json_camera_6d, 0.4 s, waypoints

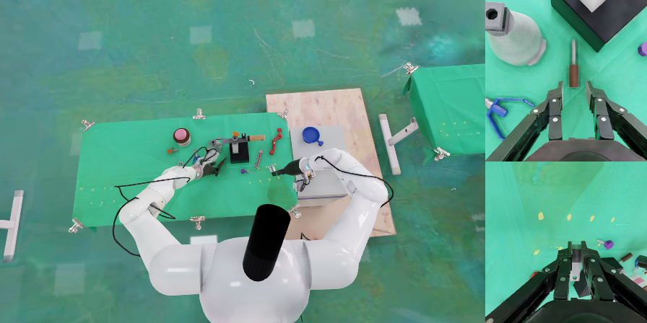R 170 63 1380, -47 20 86, -83 23 -51, 12. L -139 22 1430, 32 -11 94, 79 57 -20, 32. Camera 1415, 0 -30 -95
{"right": {"position": [0.170, 0.063, 1.380], "rotation": [0.301, 0.952, -0.054, -0.830, 0.233, -0.506], "gripper": 0.012}, "left": {"position": [-0.139, 0.022, 1.430], "rotation": [0.521, -0.811, -0.266, 0.793, 0.575, -0.200], "gripper": 0.032}}

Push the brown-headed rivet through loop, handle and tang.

{"right": {"position": [0.175, 0.052, 1.363], "rotation": [0.014, 0.994, -0.105, -0.819, -0.049, -0.572], "gripper": 0.000}, "left": {"position": [-0.136, 0.022, 1.432], "rotation": [0.542, -0.794, -0.273, 0.780, 0.597, -0.187], "gripper": 0.031}}
